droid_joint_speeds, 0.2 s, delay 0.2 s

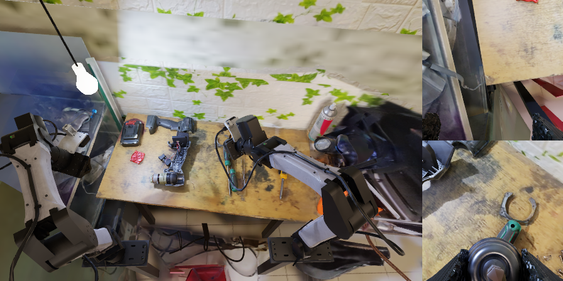R joints 32 88 58 -17 -2 -1, 351 -83 143, 55 38 -74, 56 -83 -1, 40. L joints 31 76 76 -79 11 47, 227 409 214, 25 -6 -97, -30 -95 -2, 68. Camera -140 7 938, 53 -2 -84, -2 -100 1

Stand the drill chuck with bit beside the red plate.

[0.50, 0.59, 0.68, -0.07, -0.02, -0.03, 0.73, -0.02, -0.02, -0.01, 0.02, -0.01, 0.03, 0.27]
